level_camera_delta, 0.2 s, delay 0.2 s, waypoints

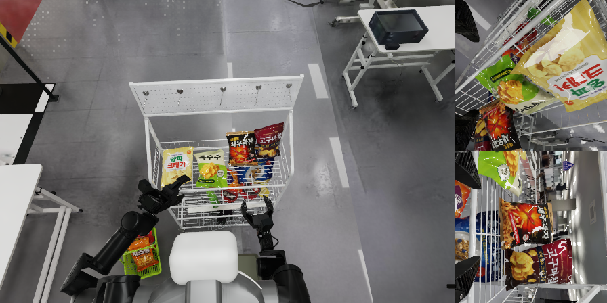R 139 1207 415, -18 8 98, 98 6 18, 94. L -178 1152 435, 48 69 55, 37 -72 59, 94. Camera 1269, 1 88 48, 100 -1 0

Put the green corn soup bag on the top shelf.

L482490480500499501499
